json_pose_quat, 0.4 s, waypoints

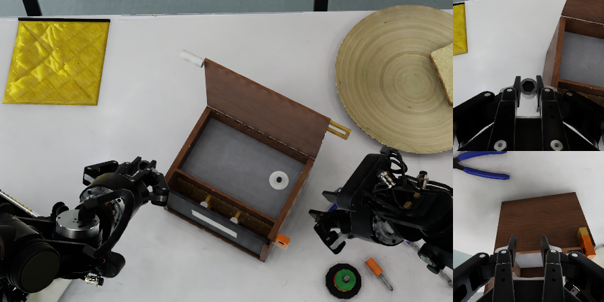R 368 -155 142, 34 44 -83, -77 63 2, 35. L 439 124 152, 62 -25 -74, -32 -95 6, 22. Camera 101 5 1175, 33 -1 -94, -3 -100 0
{"right": {"position": [0.368, -0.155, 0.142], "rotation": [0.260, -0.407, 0.866, 0.132], "gripper": 0.035}, "left": {"position": [0.439, 0.124, 0.152], "rotation": [0.084, 0.923, -0.142, 0.348], "gripper": 0.022}}

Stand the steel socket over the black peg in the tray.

{"right": {"position": [0.354, -0.288, 0.070], "rotation": [0.220, -0.340, 0.910, 0.087], "gripper": 0.036}, "left": {"position": [0.446, 0.027, 0.179], "rotation": [0.176, 0.854, -0.355, 0.338], "gripper": 0.000}}
